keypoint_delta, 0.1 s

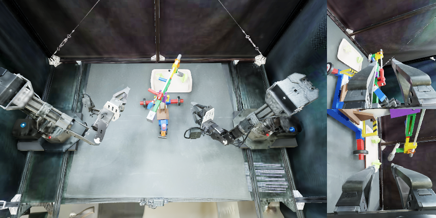R 149 853 403, -59 24 77, 0 -95 30, 28. L -136 719 402, 38 8 92, 28 -96 -4, 29. Camera 974, 1 91 42, 100 -2 0

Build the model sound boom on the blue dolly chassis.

R500500500500504498500496501 L498501500502496499498504500
